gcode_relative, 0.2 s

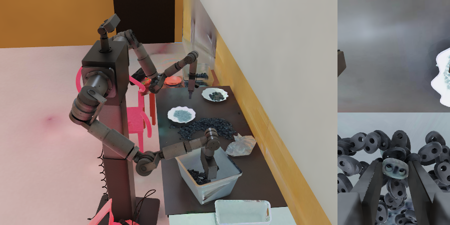R 572 -335 46, 1 0 -100, 26 -97 1, 18. L 444 420 100, -5 0 -100, 0 -100 0, 80. Camera 499 -1560 1294, -9 82 -56, 99 10 0

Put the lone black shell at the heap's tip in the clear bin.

T1 G91 G1 X1.0 Y0.2 Z0.2 A0.1 B0.2 C-0.1 S8.4
